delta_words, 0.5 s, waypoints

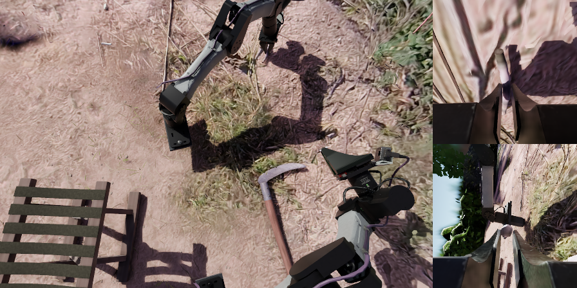R 323 647 198, -41 0 91, 27 95 13, 16. L 236 864 751, 24 96 11, 92 -19 -35, 12. Camera 881, 0 95 32, 100 0 0

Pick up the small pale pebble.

R left 1 up 2 away 2 tipright 1 close 3 L left 1 down 5 away 2 cw 1 tipright 1 close 4
